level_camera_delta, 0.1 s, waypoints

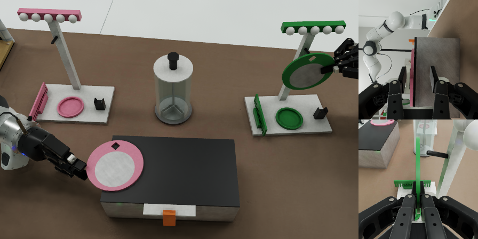R 379 544 565, -91 42 -5, -5 0 100, 6. L -216 641 323, 87 3 -49, -4 100 -2, 40. Camera 733, 1 81 59, 100 -1 0

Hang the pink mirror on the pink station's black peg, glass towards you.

R500500500499501500494 L519491515503496496499
